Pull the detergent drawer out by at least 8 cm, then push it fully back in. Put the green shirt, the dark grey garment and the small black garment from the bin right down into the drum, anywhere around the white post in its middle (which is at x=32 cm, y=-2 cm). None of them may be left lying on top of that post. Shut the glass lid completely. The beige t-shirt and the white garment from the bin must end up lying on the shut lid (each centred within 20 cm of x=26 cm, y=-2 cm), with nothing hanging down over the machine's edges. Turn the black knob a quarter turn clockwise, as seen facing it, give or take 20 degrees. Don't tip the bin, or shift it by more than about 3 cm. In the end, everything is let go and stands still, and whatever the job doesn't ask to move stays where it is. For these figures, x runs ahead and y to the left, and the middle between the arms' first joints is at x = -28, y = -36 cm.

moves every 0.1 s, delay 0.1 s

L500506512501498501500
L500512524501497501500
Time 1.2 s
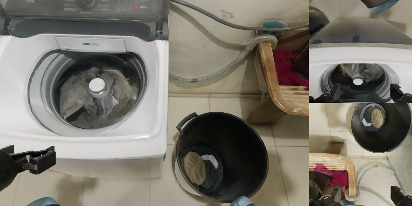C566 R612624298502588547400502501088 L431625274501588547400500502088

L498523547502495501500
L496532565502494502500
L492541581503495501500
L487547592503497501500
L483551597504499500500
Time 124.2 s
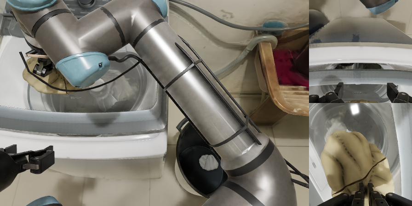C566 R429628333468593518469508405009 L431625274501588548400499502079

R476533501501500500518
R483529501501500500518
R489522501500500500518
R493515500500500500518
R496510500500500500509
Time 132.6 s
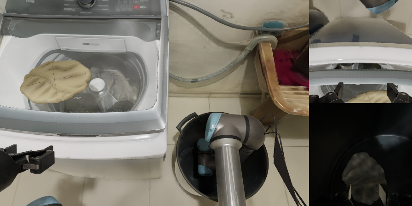C566 R591871310526596490448505415054 L431625274501588548400499502079

R507531501
R503519499
R502511499
R501506498
R500504498
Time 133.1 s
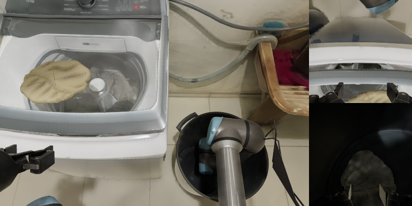C566 R594879311525596488447503415054 L431625274501588548400499502079

R500503498
R500502498
hold
hold
hold
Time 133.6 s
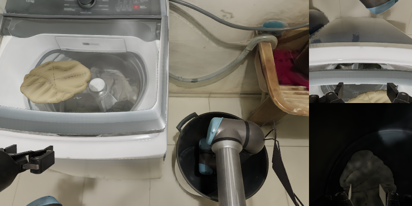C566 R594880310525596488447503415054 L431625274501588548400499502079

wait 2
R500501501
hold
R500503501
R500503500
R500503500
R500503500
R500503500
R500503500
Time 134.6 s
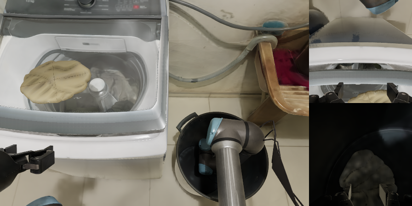C566 R594881310525596488447503415054 L431625274501588548400499502079

R500503500
R500503500
R500503500
R500504500
R500504500
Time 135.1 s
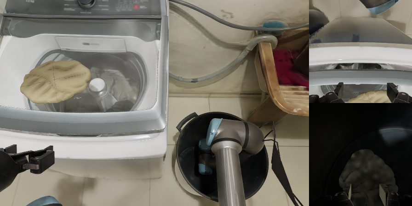C566 R594882310525596488447503415054 L431625274501588548400499502079

R500504500
R500503499
R500503499
R500500500
hold
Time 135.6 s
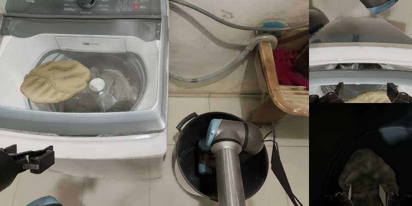C566 R594883310525596488447503415054 L431625274501588548400499502079

hold
R500498500
R499497500
R499496500
R499495501
R500496502
R500496502
R500497502
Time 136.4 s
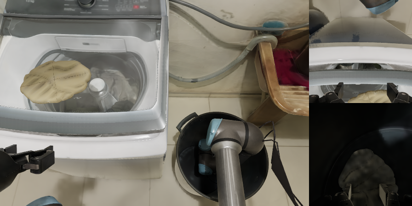C566 R594882310525596488447503415054 L431625274501588548400499502079

R500498502
R500498502
R500499502
R500499502
hold
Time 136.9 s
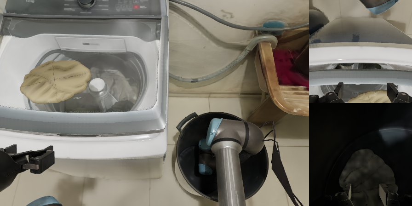C566 R594882310525596488447503415054 L431625274501588548400499502079

hold
hold
hold
hold
hold
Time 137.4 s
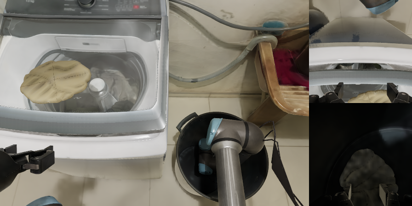C566 R594882311525596488447503415054 L431625274501588548400499502079

hold
hold
R499500500500500500482
R499500500500500500482
R499500500500500500464
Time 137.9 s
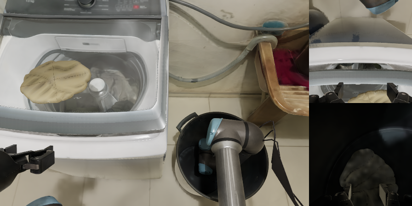C566 R594882311525596488447503415054 L431625274501588548400499502079

R499500500500500500464
R500500500500500500460
R500500500500500500464
R500500500500500500477
R500500500500500500482
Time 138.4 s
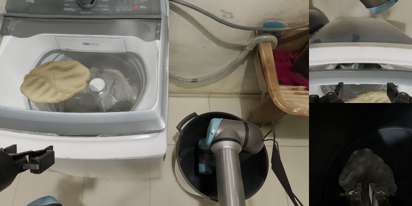C566 R594882311525596488447503415013 L431625274501588548400499502079

R500500500500500500491
R500500500500500500491
R500500500500500500491
hold
hold
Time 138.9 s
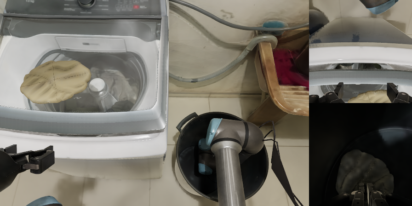C566 R594882311525596488447503415009 L431625274501588548400499502079

hold
R500494500
R500488500
R500483501
R500479501
R500470500
R500461499
R497441497
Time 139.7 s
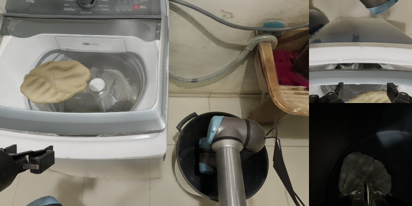C566 R594876311525596488447503415009 L431625274501588548400499502079

R494424496501500500491
R491406494
R488394494502500500491
R485386494
R484382495
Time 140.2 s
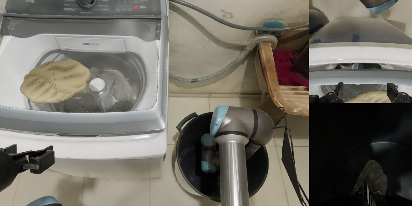C566 R592853310525596489447504415009 L431625274501588548400499502079

R482380497502501500491
R481380498
R479380500501502501491
R478380502
R477380504500502501491
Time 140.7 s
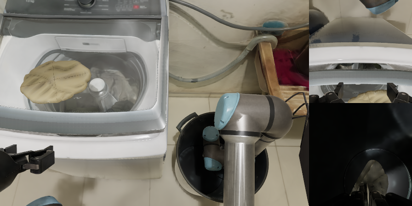C566 R586817310524596490446505416009 L431625274501588548400499502079

R477380505
R476381506500503501491
R476381507
R475381508501503500491
R475381508501503500491
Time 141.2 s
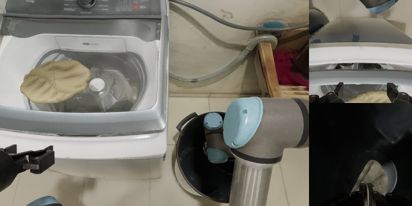C566 R580781313523597490444505417009 L431625274501588548400499502079

R474381509502503500491
R474381509502503500491
R473381509503503501491
R473380510503502501491
R472380510504502501491
